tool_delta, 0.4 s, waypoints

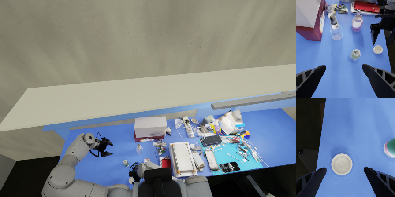R -169 1227 243, -50 86 -6, -14 -1 99, 68. L -336 1018 403, 49 87 7, 15 0 -99, 67. Camera 1288, -3 73 69, 100 4 0

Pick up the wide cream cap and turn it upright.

R498495543501500501499 L500500500500500500501
